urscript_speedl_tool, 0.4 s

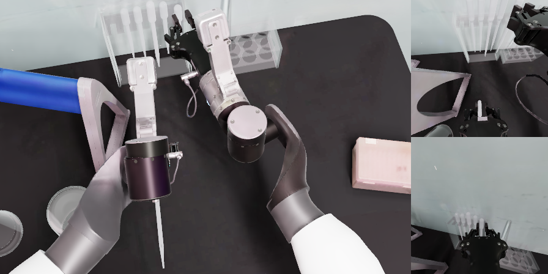R -39 794 581, -40 10 91, 92 0 40, 17. L -94 926 394, -7 87 49, 99 0 14, 22. Camera 1002, 0 91 41, 100 0 0

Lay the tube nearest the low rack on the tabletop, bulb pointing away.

speedl(in_tool([0.000, 0.002, 0.041, 0.00, 0.00, 0.00]), a=5) # right
rq_move(195) # right
speedl(in_tool([0.064, 0.000, -0.032, 0.04, 0.36, -0.01]), a=5) # left
rq_move(170) # left
